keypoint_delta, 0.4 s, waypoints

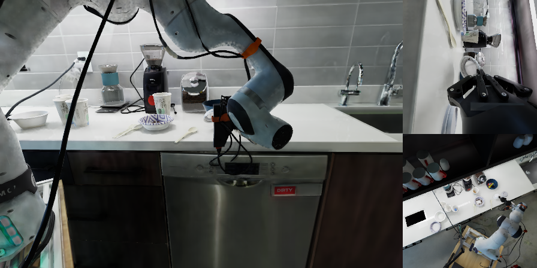R 61 207 822, -39 2 92, 0 -100 2, 7. Camera 297, -1 34 94, 100 3 0

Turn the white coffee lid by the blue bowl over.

R504506501499492499499501498
